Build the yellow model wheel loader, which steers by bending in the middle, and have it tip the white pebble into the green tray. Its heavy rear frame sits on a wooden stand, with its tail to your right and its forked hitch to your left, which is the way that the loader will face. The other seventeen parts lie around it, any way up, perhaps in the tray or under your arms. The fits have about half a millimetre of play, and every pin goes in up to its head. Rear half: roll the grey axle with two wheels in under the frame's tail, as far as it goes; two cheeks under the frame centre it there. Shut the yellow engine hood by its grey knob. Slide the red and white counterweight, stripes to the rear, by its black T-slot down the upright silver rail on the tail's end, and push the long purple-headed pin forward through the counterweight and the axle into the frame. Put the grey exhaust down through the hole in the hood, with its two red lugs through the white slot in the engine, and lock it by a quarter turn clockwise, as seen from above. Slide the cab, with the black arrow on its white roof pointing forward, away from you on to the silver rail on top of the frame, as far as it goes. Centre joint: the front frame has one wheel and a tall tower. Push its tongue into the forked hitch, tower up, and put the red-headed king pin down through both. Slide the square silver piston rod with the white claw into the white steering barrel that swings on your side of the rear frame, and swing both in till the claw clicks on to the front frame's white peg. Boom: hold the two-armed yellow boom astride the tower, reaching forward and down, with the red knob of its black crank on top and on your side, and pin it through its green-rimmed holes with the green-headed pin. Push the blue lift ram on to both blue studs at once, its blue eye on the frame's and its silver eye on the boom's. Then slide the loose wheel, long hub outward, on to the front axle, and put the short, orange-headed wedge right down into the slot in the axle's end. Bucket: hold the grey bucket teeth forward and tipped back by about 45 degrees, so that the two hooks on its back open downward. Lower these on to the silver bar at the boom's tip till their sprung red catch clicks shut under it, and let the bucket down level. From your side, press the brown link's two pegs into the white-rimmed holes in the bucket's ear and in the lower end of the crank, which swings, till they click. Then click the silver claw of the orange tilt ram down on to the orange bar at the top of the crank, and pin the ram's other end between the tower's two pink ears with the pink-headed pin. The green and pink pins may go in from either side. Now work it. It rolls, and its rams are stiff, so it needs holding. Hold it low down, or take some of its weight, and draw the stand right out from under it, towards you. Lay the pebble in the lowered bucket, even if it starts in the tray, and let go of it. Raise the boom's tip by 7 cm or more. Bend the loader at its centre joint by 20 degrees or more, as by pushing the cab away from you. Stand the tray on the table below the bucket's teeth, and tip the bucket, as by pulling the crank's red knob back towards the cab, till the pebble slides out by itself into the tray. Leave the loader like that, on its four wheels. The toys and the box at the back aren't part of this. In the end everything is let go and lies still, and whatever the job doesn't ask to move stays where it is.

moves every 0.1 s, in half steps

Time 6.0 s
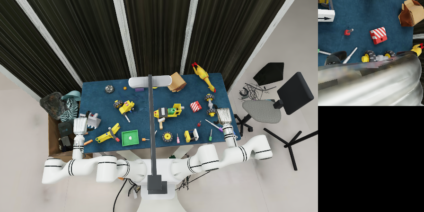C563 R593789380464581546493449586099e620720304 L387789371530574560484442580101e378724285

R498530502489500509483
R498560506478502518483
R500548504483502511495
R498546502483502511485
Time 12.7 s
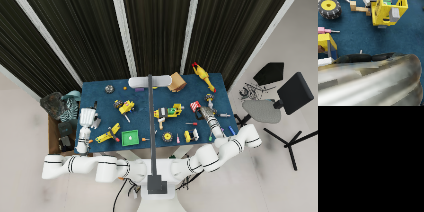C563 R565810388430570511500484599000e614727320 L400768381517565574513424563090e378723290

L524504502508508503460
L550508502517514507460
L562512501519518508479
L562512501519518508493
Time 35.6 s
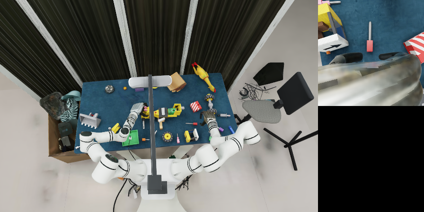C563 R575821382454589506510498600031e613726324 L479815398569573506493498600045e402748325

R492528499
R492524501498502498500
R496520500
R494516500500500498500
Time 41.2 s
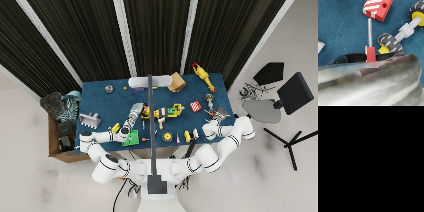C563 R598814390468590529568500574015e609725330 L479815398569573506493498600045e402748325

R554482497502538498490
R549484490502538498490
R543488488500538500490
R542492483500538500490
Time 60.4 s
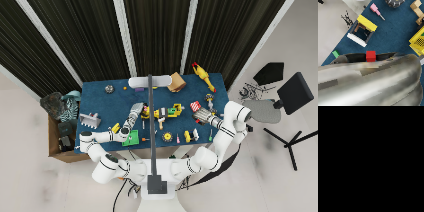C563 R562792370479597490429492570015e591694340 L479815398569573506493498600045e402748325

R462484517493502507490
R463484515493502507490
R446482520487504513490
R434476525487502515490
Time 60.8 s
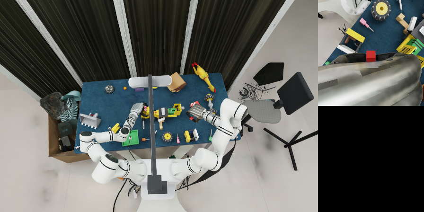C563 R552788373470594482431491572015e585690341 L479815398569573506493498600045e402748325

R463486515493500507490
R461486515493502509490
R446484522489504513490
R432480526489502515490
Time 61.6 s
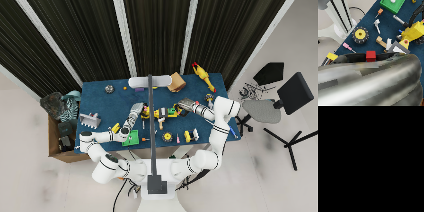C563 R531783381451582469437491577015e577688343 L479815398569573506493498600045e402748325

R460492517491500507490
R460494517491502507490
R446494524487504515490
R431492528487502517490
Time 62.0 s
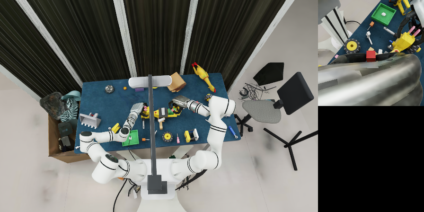C563 R521781385443574463439493579015e573690346 L479815398569573506493498600045e402748325

R460496519493502509490
R460502519493502509490
R446508526487504515490
R433508529485502517490
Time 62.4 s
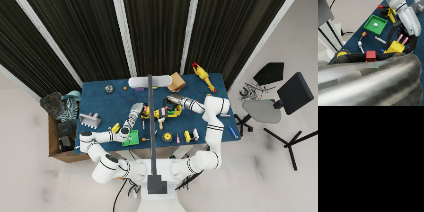C563 R510782389435564458442494581015e569694349 L479815398569573506493498600045e402748325

R458504517493500509490
R466518517495502508490
R456532524489504511490
R452538522487502511490
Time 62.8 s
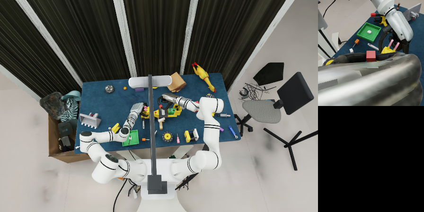C563 R501786394430556455443495582015e565702353 L479815398569573506493498600045e402748325

R469526515491502507490
R481526510496502506490
R483526511498502506490
R485526507496502504490
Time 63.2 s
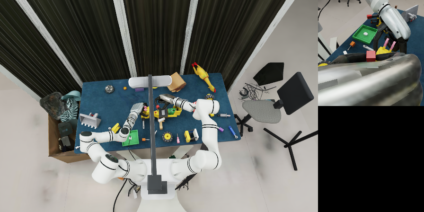C563 R497792396428551454444496583015e563710355 L479815398569573506493498600045e402748325

R487520507498502504490
R492516505e506524502
R492514503498500502490
R492512505
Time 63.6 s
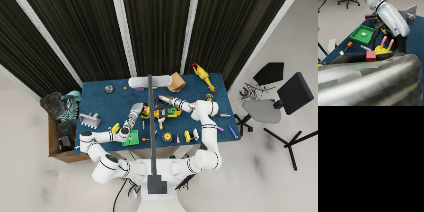C563 R495795397426549454445496583015e563714356 L479815398569573506493498600045e402748325

R494512503498500502490
R494512503
R494510503
R496504502
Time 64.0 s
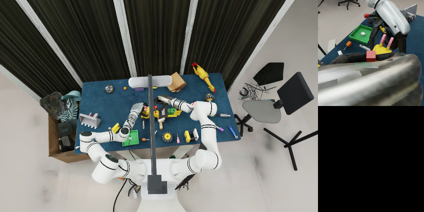C563 R494797398426548453445496583015e562717356 L479815398569573506493498600045e402748325

hold
hold
hold
R500502502
R500504504
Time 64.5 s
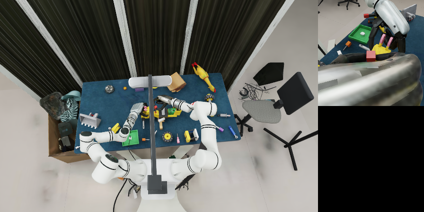C563 R494798398426548453445496583015e562717356 L479815398569573506493498600045e402748325

R498506504
R498506504
hold
hold
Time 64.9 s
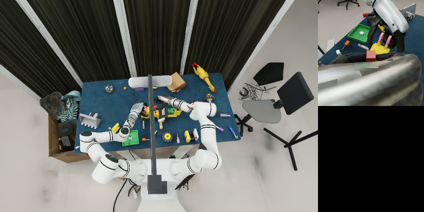C563 R493798399426548453445496584015e562719356 L479815398569573506493498600045e402748325

hold
hold
R500504498
R500508498
R500510500
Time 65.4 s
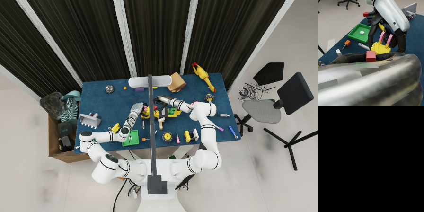C563 R493800399426548453445496584015e562719356 L479815398569573506493498600045e402748325

R500508500
R500510500
R500500500
R500500500500500500490
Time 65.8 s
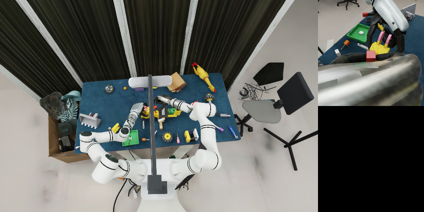C563 R493800399425548454445496584015e562720356 L479815398569573506493498600045e402748325

hold
hold
hold
hold
R500498498
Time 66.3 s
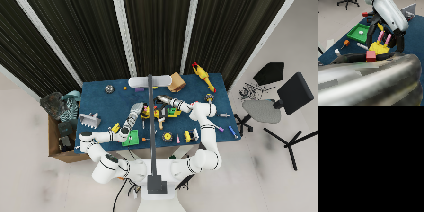C563 R493800399425548454445495584015e562720356 L479815398569573506493498600045e402748325

R500496498
R502496498494500498490
R502496498490500495490
R504498498496498496490
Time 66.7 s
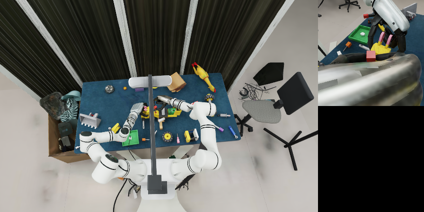C563 R493799398426547452445500584015e561718356 L479815398569573506493498600045e402748325

hold
hold
R500498502
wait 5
R500502502
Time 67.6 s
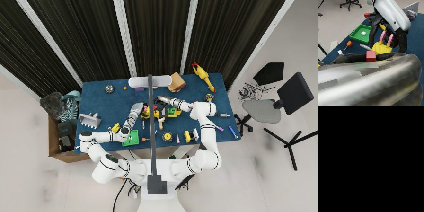C563 R493799398427547451445500583015e561718356 L479815398569573506493498600045e402748325

R500506502
R500510498
R500512498
R500512500
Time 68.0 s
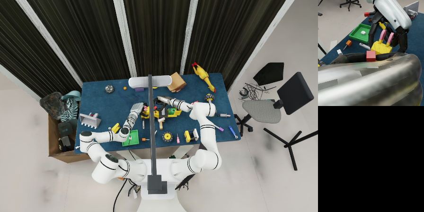C563 R493801398427547451444500583015e561720356 L479815398569573506493498600045e402748325

R500512500
R500512500
R502512500
R502514500
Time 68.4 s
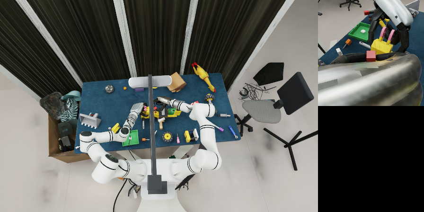C563 R493803398427547451444500583015e561722356 L479815398568573506493498600045e402748325

R500516500
R500500500
R500500500
hold
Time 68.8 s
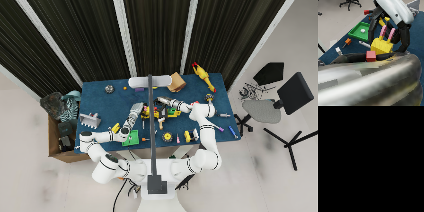C563 R493804398427547451444500583015e561723356 L479815398568573506493498600045e402748325

hold
hold
hold
R502504500
R502506500
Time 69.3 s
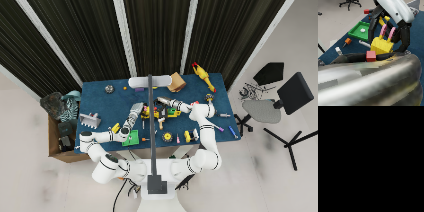C563 R493804398427547451444500583015e561724356 L479815398568573506493498600045e402748325

R502510500
R500514498
R500516498500500502490
R500514500
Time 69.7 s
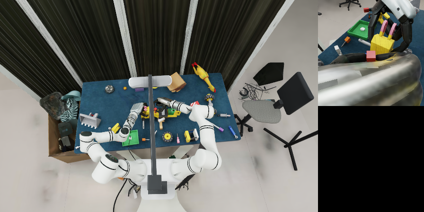C563 R493807398426547451445499583015e561726356 L479815398568573506493498600045e402748325

R498514500
R498514500
R498514500
R500512498
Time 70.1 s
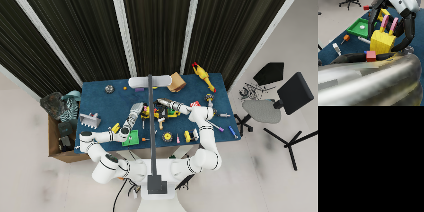C563 R493810398426547451445499583015e561730356 L479815398568573506493498600045e402748325

R502512498
R502514498
R500514498
R500500500
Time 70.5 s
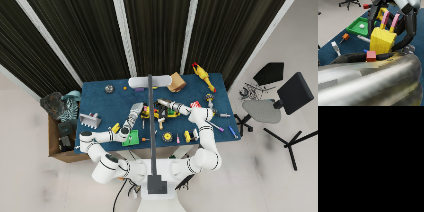C563 R493812398426546451445499583015e561732355 L479815398568573506493498600045e402748325

R500500500
hold
hold
hold
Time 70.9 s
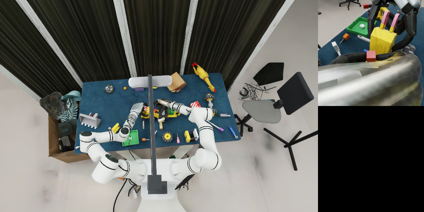C563 R493812398426547451444499583015e560732356 L479815398568573506493498600045e402748325

hold
R500502500
R500506500
R500506500
R500506500
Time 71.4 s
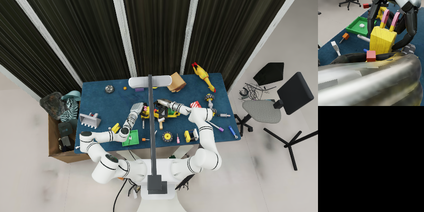C563 R493812399426546451445499583015e560732355 L478815398568573506493498600045e402748325

R500508498
R502510496
R507512493500500496490
R500500500500500500490
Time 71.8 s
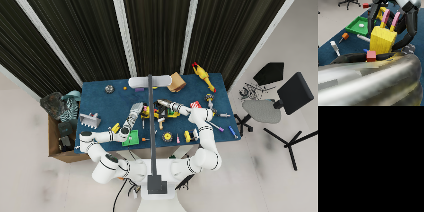C563 R493812399426546452445498583015e560733355 L478815398568573506493498600045e402748325

R500500500
hold
hold
hold
R500502498500500500514
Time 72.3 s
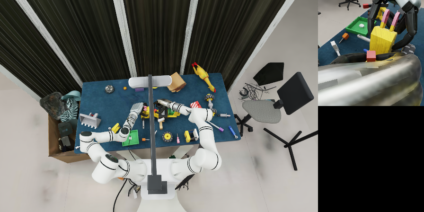C563 R493812399426546451445498583015e561733355 L478815398568573506493498600045e402748325

R500502498500500500513
R500502500500500500508
hold
hold
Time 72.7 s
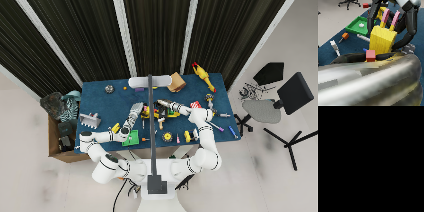C563 R493813399426546452445498583016e561733355 L479815398568573506493498600045e402748325

hold
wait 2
R506484502
R513470507
R515462513
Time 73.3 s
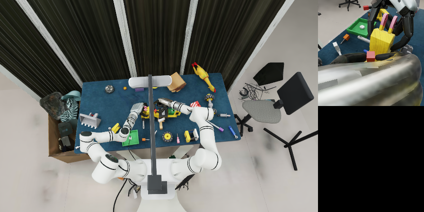C563 R495809399426546451445499583017e562730356 L479815398569573506493498600045e402748325

R513462511
R513462509
R515462509
R510478505
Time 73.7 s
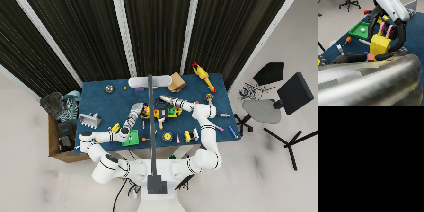C563 R497802401425546452445498583017e563724356 L479815398569573506493498600045e402748325

R502490502
hold
hold
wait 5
R496498498503502486496
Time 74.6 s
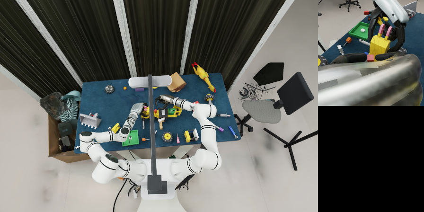C563 R498802401427548452445499583017e562721356 L479815398569573506493498600045e402748325

R494498496504506472500
R490490499504508470493
R490492497502508470494
R490492497502508470495
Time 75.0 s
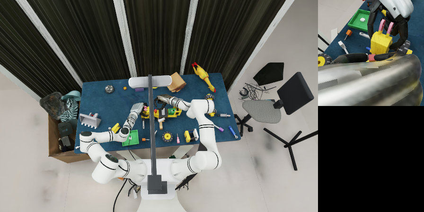C563 R496801400438566457449508585011e555707355 L479815398569573506493498600045e402748325

R492494497503506468500
R492494495503508468500
R493494493505508468500
R493496493504508470496
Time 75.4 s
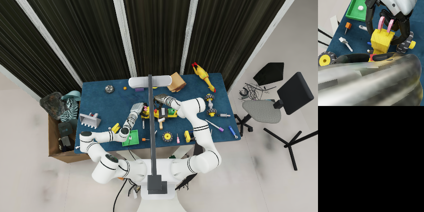C563 R494800399454580462455516588003e541696349 L479815398569573506493498600045e402748325

R492498495503506468500
R496512496502504478500
R498520498501502492500
R504524496
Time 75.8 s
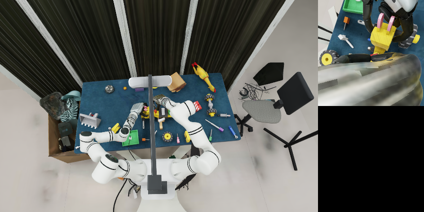C563 R493802398463586464459520589000e530695344 L479815398569573506493498600045e402748325

R500518500500502498500
R502516500
R500516500500500496500
R500516502
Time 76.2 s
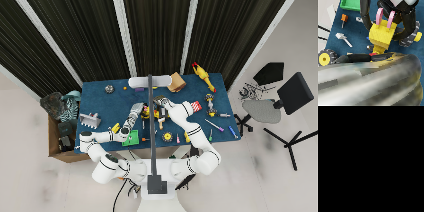C563 R493805398464586465460520589000e528697344 L479815398569573506493498600045e402748325

R500514498
R500508498
hold
hold
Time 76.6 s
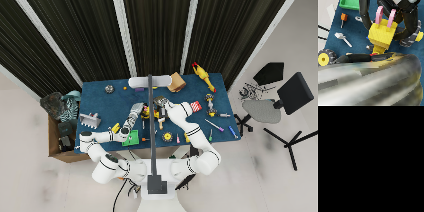C563 R493806398465587464460520589000e527698344 L479815398569573506493498600045e402748325

hold
R502506500
R502508500
R502508500
R500506502
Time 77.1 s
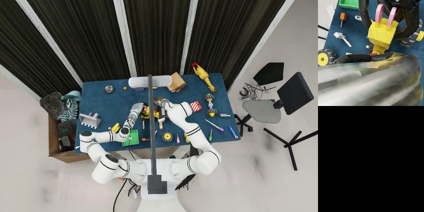C563 R493808398465587464460521589000e527699344 L479815398569573506493498600045e402748325

R500506500
R502508500
R502508500
R502508500
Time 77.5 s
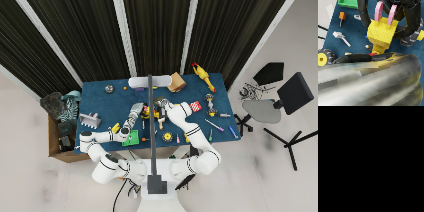C563 R493809398465587464460520589000e526700345 L479815398569573506493498600045e402748325

R500508500
R502510500
R502510498
R502508498
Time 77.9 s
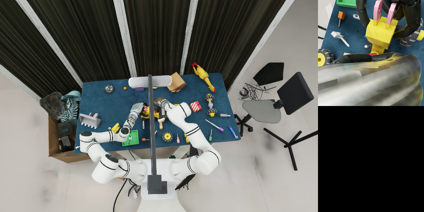C563 R493810398465587465460520589000e526701345 L479815398569573506493498600045e402748325

R502510498
R502510498
R504508498
R504506496
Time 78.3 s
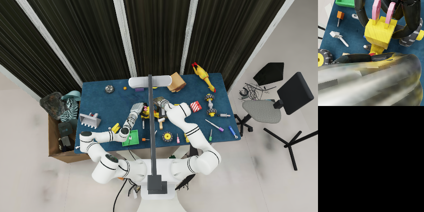C563 R493810399464587465460520590000e526702345 L479815398569573506493498600045e402748325

R504506496
R504506496
R504506496
R504506496
R504506496
R504506496
R504490496
R502476496
R498464498
R496460500
